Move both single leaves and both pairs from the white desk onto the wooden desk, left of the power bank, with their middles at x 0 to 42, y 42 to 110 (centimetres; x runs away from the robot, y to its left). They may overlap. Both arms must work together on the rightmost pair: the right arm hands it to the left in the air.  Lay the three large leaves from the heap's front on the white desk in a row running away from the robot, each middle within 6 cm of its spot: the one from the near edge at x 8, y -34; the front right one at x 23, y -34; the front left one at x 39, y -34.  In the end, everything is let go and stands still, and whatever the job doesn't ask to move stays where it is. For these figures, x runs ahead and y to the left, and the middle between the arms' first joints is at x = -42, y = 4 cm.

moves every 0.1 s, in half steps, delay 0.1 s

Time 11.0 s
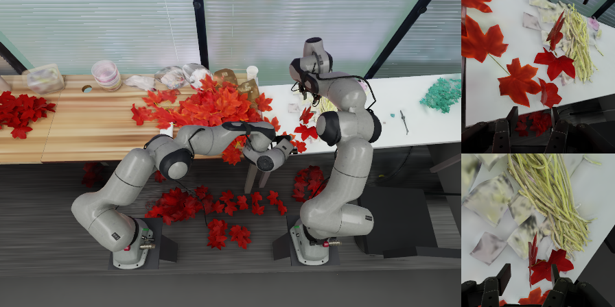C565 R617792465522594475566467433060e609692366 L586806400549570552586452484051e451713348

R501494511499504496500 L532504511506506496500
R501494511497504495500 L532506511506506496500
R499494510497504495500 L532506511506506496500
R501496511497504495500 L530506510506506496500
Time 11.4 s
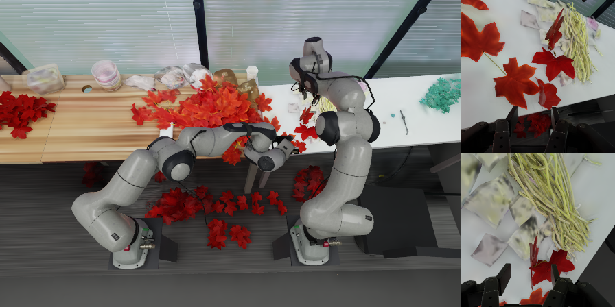C565 R617792466522594475566467433060e608693367 L588808401550569552586451483051e452717347

R501496509499504496500 L527502507506506496500
R501494509 L523498506505506497500
R500492506 L520494504505506497500
R500490506 L518492504505506497500
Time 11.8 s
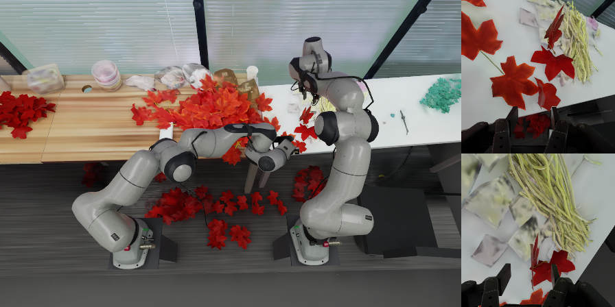C565 R617793466522594474566466433060e608695368 L589809402550569552585450483051e453719347

R501490504 L518492504505506497500
R501492504 L516492503505506497500
R501496504 L514494503504504499500
L510498501
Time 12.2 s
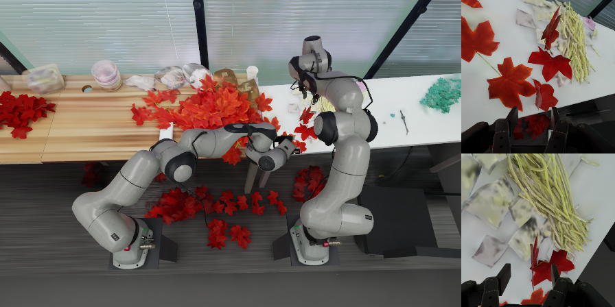C565 R617792467523594474564465432060e608695368 L590808402552568552585450481051e453720347

L506500500
hold
hold
hold
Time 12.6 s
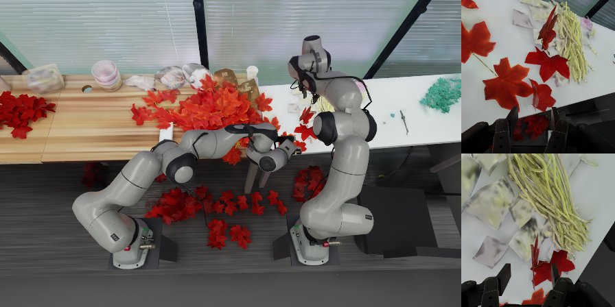C565 R617792467523594474564465431060e607696368 L592808402552567553584450480051e454721346

hold
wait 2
R504520493 L505510510500500500490
R506540487 L515520520502500501490
R513568479 L524534529502500501491
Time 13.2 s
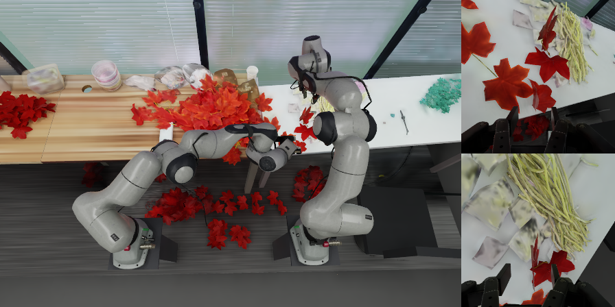C565 R617792467523594473564465432060e607696369 L592808403552567553584450480046e454723346

R519588475 L534546532
R518584477 L533546528
R516572476 L532544523
R513560479 L532538519494496498500
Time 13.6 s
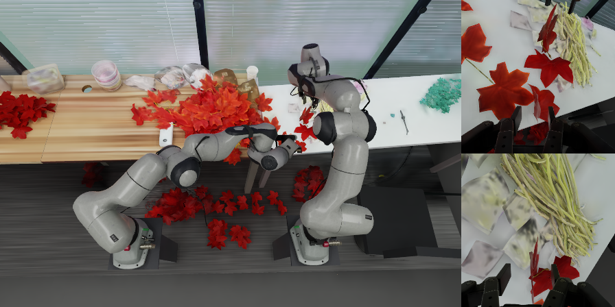C565 R620803464524593472564463432060e608698369 L594813408552566554585452477041e457731345

R513548481 L530530518492496497500
R510544482 L528526518492496497500
R507530485503500503460 L520520515494496498460
R506520489503500503460 L511516510494496498460
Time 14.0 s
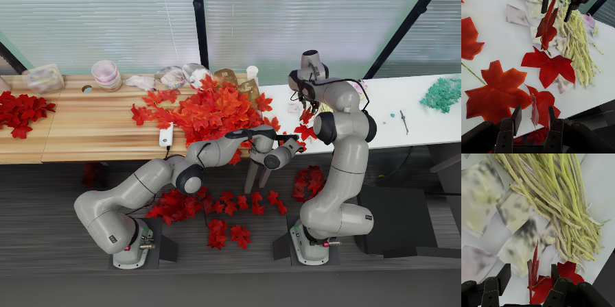C565 R621810462524593472564463432059e609699370 L598817410552566554585452477040e459742341

R503510492503500503460 L504510506494494498460
R502506494503500503460 L502504501494496500477
R501506496503500503475 L503498497494496500493
R500504494503500503481 L504498495494496500500
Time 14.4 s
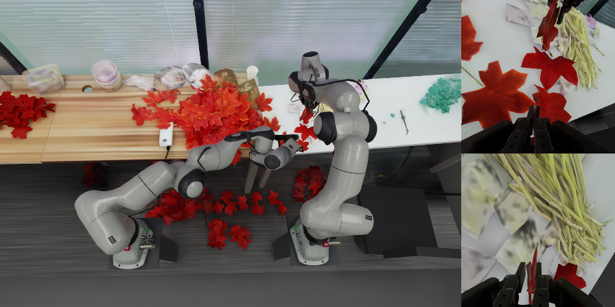C565 R622812462524593473564464432012e609699370 L599819411552566554584451478003e460748338

R498502493501500503494 L501502496494498500500
R498500493 L499506496
R498500493 L497508497
R498500493 L498506499
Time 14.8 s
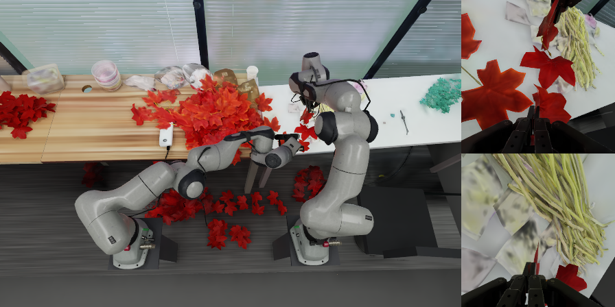C565 R622812462523594474564465432003e610698369 L600818411552567553584450479003e461748338

R498502493
R497502495
R497502495
R497502497
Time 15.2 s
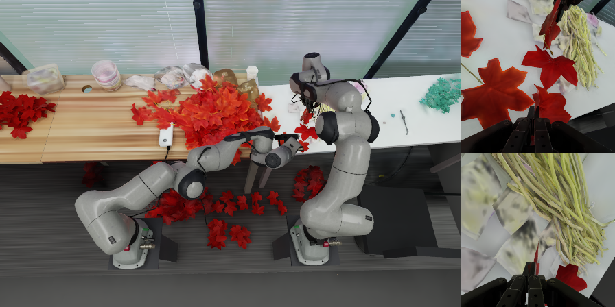C565 R622812462523594474564465431003e610697369 L599819411552567553585451480003e461748338

R497482497 L499482497
R497464497 L497466497
R497428497 L494436494
R498396499 L491408491
R499392502 L485410489
R497400501 L475422492
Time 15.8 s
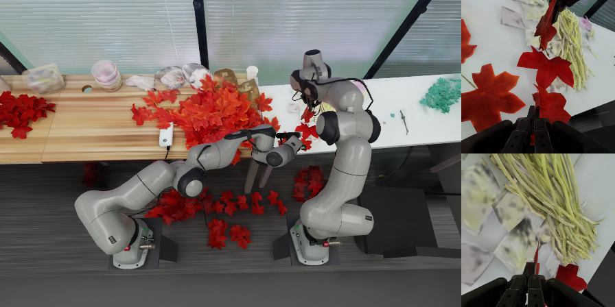C565 R622805461524593473564464431002e610694367 L602811410554566553583449479003e461744339

R497434503 L468456496498496506497
R495466503 L465484497498496506497
R493488502498496506498 L467504498496496505497
R493496502498496506498 L471510499
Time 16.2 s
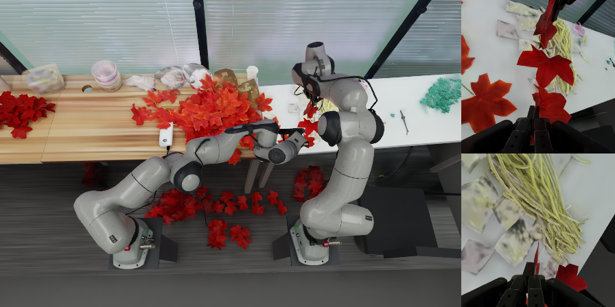C565 R623795461525593474563464431002e609690365 L602802410553566553584450478003e459735342

R492494504498496506498 L473508499
R494492506500498506498 L476504503
R495490509 L480502497
R499490508 L485506487
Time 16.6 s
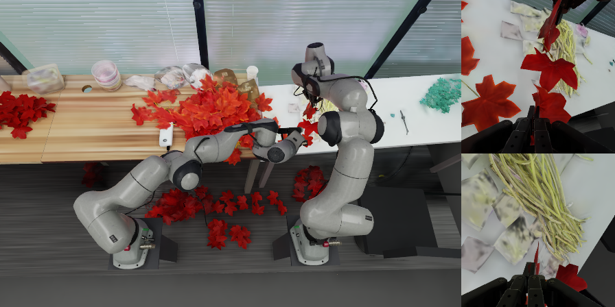C565 R622796460523593473564464432002e609690365 L600802412552566554584450480003e458733343

R501490509 L492514474
R504494508 L498522468
R503498503 L501524473
L503518484
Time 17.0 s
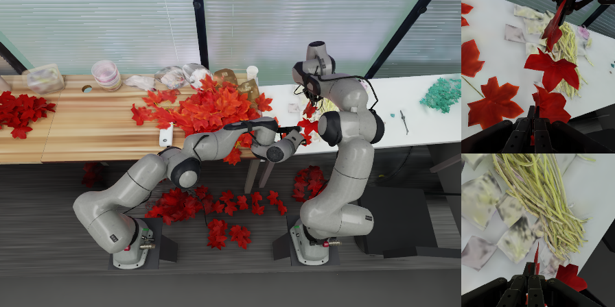C565 R622794461522594474565466432002e609690365 L598802411551567554585451481003e457730344

L503508497
L503500503
L504498506
L505496504
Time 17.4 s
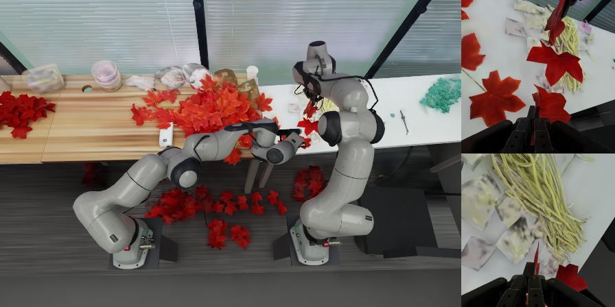C565 R622794461522594474564466432002e609690365 L597804409551568553585451481003e457729344

L505496504
R499502502 L505496504
L505496504
L505498504
L506500502
L504502499
L504504499
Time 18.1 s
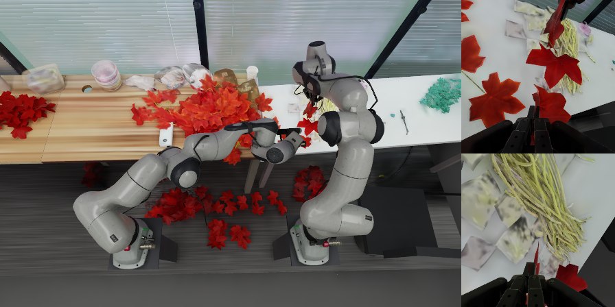C565 R622794461522594474564466432002e609690365 L598803410551568553585451481003e457729344

L505504497
L505504497
L505504497
L504504499
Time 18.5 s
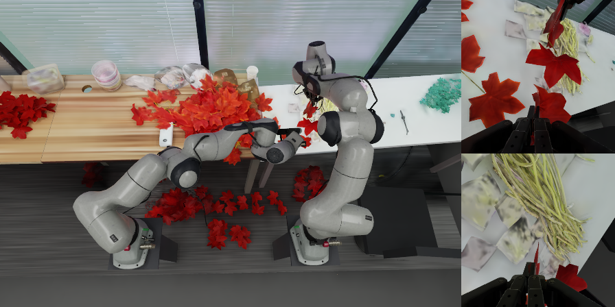C565 R622794461522594474564466432002e609690365 L598803410551568553585451481003e457729344

L502504501
hold
hold
hold
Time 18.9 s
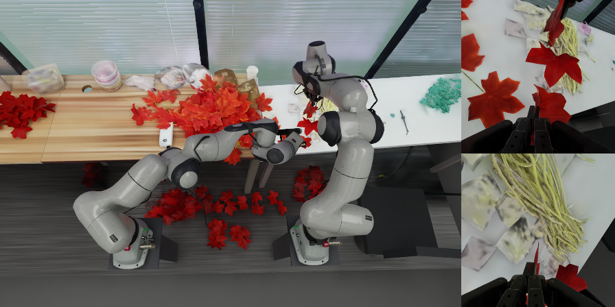C565 R622794461522594474564466432002e609690365 L598804410551568553585451481003e458730344

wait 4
R490496499 L478492501
R480492497 L459484503499496502497
R466488493501502503498 L430476506497494503497
R458482492 L403466506494490504497
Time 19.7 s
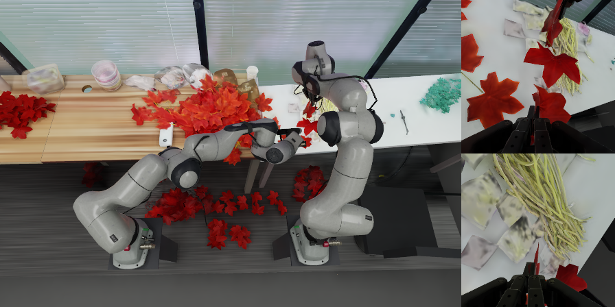C565 R620794461522594474565466432002e609690365 L598803410552567553585450481003e457729344

R455476489501504503498 L382458505494488506497
R452470486503506503498 L366456504493486508497
R447466482503508503498 L358458501493486508497
R444464479503510503498 L353462498493484508497
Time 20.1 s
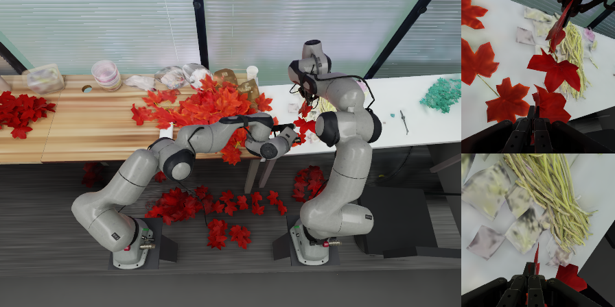C565 R614793462520594474565467432002e607689364 L588798412550569553585450486003e451717349

R455470477502508501498 L376474493493486508497
R456472475502508501498 L376478493493486508497
R453474472501508503498 L374476492493486508497
R447472470503508503498 L368474492491484508497
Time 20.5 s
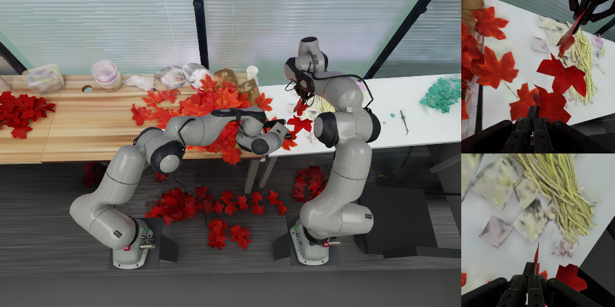C565 R607789461518595474564469430002e605688363 L576793414546571553587451490003e443704351

R457476471501508503498 L382478493491486508497
R456474468501508503498 L376476493491484508497
R454472468501508503498 L372476493491484508497
R447472468503508503498 L363474493489482507497
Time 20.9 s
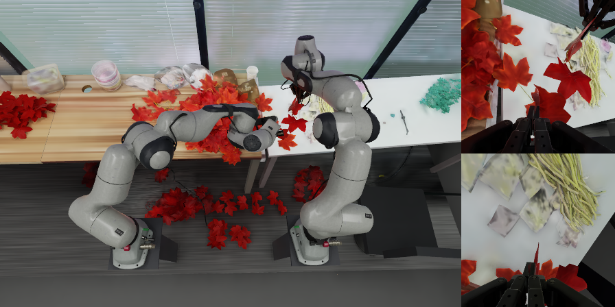C565 R599786460515596474564471428002e603686362 L564790415543573553588453495003e436695350

R459476470502508501498 L381478490492484506497
R458474469502508501498 L376478493492484506497
R454474468502508501498 L370480491492482506497
R447472468503508503498 L362480490489482507497
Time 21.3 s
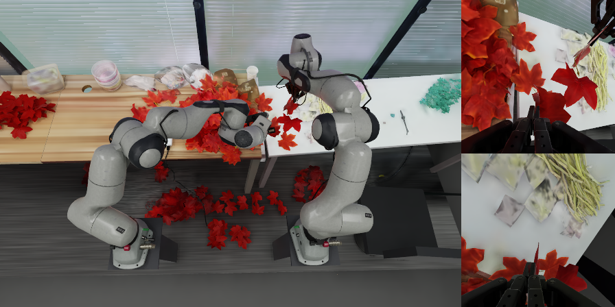C565 R592783459512596475563473427002e602684361 L553786416540575553589454499003e430687349

R458478469502508501498 L379484489490482505497
R458476467502508501498 L375482490491484508497
R456476467502508501498 L370484491491484508497
R450476467503508503498 L362484490491484508497
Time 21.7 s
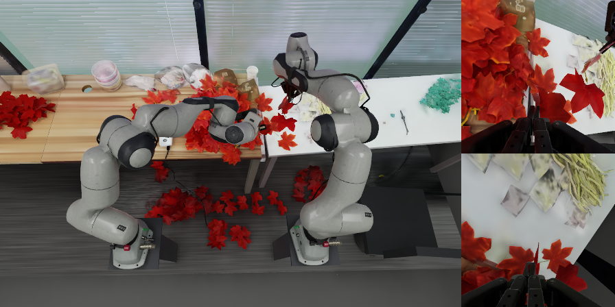C565 R585780458510596476562475426002e600682359 L541784418537577552589454506003e424680346

R459480470501508503498 L379486489493488508497
R458480469503508503498 L375488490493488508497
R456480468503510503498 L371488489493486508497
R449478468503510503498 L365490489491486508497
